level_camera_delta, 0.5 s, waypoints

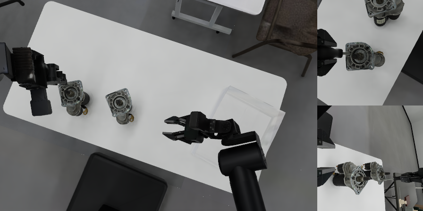R 29 870 12, -86 50 5, 16 17 97, 34. L -345 857 174, 3 100 4, -99 4 -15, 23. Camera 1156, 0 99 10, 100 0 0

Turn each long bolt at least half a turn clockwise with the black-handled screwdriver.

R500500500500500500501 L500501495505543502477
